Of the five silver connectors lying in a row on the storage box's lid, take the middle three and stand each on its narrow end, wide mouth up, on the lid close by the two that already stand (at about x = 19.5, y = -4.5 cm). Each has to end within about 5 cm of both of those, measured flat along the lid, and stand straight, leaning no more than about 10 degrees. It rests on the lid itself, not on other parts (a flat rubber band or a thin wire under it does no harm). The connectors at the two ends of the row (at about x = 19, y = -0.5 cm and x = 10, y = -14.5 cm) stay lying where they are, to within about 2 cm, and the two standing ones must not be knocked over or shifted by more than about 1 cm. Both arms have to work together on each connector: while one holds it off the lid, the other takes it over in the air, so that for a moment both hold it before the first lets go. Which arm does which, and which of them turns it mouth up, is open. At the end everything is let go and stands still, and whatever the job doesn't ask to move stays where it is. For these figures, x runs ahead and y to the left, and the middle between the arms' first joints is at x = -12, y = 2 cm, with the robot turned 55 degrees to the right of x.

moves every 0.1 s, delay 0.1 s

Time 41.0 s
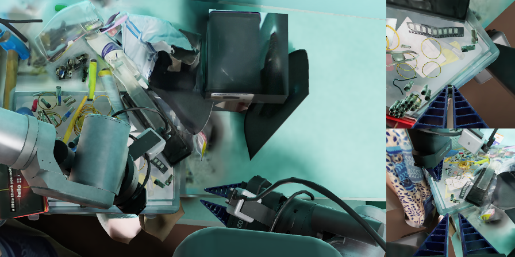C577 R502738274417547530534500594019e614692216 L467749276508600498574493433010e412638278

L506482505494486482491
L507481504490475481491
R497498501500500501500 L507482509486464482491
R495497503500501503500 L506483508480457483491
R488492506500502507500 L505482509475456484491
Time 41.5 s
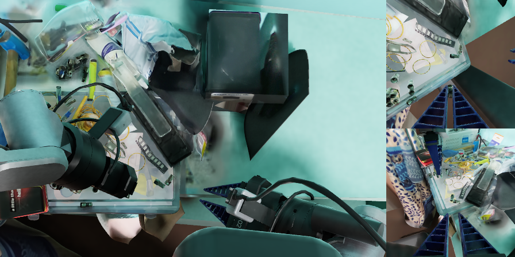C577 R501737275416545531535500594019e613694216 L472739278544589492587455482010e395637263

R483491507499503509500 L505482509472457485491
R478489507499503511500 L505484510468460486491
R477488508500503513500 L505486509465462486491
R477488508500503513500 L504491509462464487491
R477488508499502512500 L504495507460467488491
